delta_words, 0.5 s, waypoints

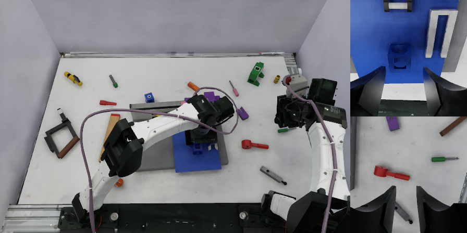R 356 754 448, -14 77 63, 98 1 20, 30. L 87 861 410, -1 96 27, 100 -2 8, 55. Camera 954, 0 86 52, 100 0 0

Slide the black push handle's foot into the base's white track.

R right 0 tipaway 0 open 1 L left 199 up 6 away 27 tipnear 7 ccw 11 tipleft 2 close 6
